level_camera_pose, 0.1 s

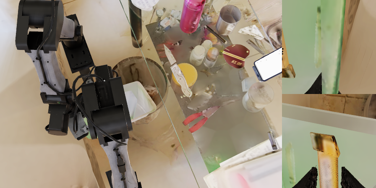R -136 1191 342, -21 98 1, 88 19 44, 28. L -209 1181 324, 19 98 -1, -87 16 -47, 2. Camera 1247, 0 94 33, 100 0 0
R466798335479598501588519544028 L448795331519598499413516453002

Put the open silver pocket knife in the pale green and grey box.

R468786336479598502588519544028 L448795331519598499413516453000
